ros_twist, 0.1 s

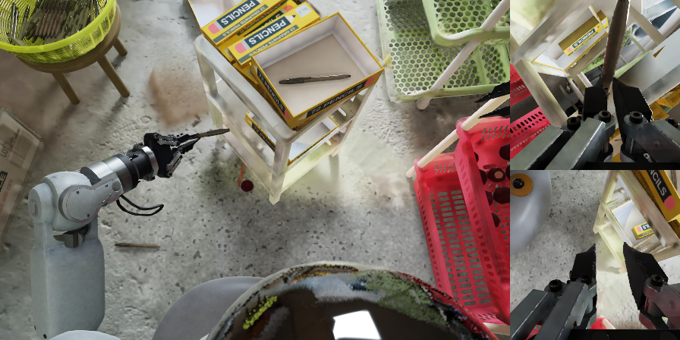R 433 -280 699, -5 62 -78, 97 23 12, 22. L 429 196 478, 66 -54 -52, 73 32 60, 8. Camera 115 38 1232, 32 3 -95, 11 -99 0

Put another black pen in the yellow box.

right_twist: {linear: {x: 0.000, y: 0.000, z: 0.000}, angular: {x: 0.00, y: 0.00, z: 0.00}}
right_gripper: {position: 0.023}
left_twist: {linear: {x: 0.059, y: -0.053, z: 0.257}, angular: {x: 0.20, y: -0.54, z: -0.21}}
left_gripper: {position: 0.000}
